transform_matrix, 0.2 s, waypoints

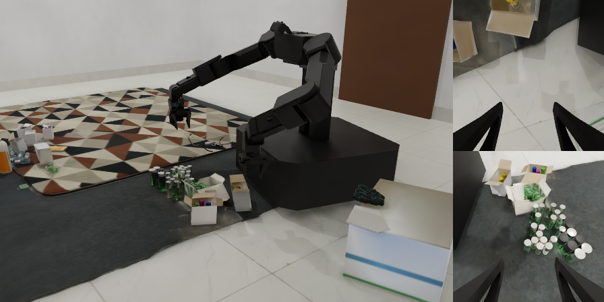R 444 -331 255, 1 81 -58, 100 -1 0, 59. L 317 259 205, 1 4 -100, -99 17 0, 59. Camera 954 1681 879, -33 -88 -34, -94 35 0
right matrix: 0.004 1.000 0.008 0.444 0.582 -0.009 0.813 -0.331 0.813 0.001 -0.582 0.255; gripper: 0.059
left matrix: -0.172 -0.985 0.008 0.317 -0.984 0.172 0.041 0.259 -0.042 -0.001 -0.999 0.205; gripper: 0.059

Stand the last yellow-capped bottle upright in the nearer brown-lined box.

right matrix: 0.005 1.000 0.009 0.444 0.583 -0.010 0.813 -0.331 0.813 0.001 -0.583 0.255; gripper: 0.060
left matrix: -0.174 -0.984 0.020 0.321 -0.984 0.175 0.039 0.266 -0.042 -0.013 -0.999 0.212; gripper: 0.060
